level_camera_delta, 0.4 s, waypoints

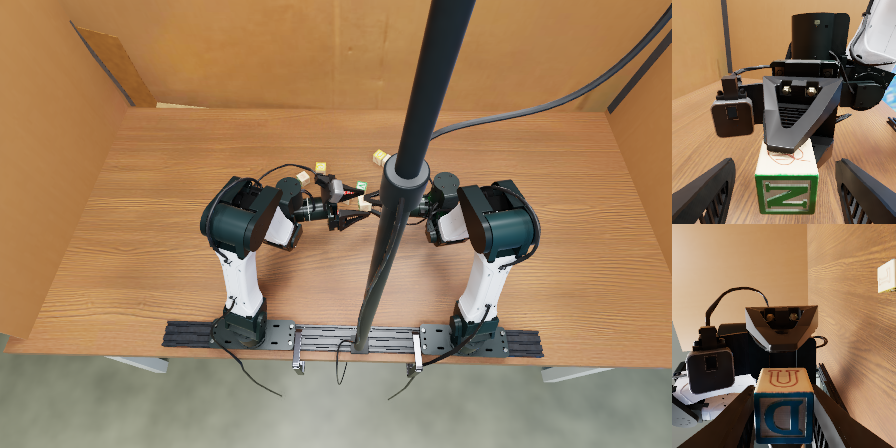R 68 776 491, -100 2 10, 1 100 -7, 29. L 52 776 488, 99 0 13, 13 -5 -99, 61. Camera 930, -1 87 49, 100 1 0

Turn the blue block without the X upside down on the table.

R500500500500500500471 L500500500500500500439
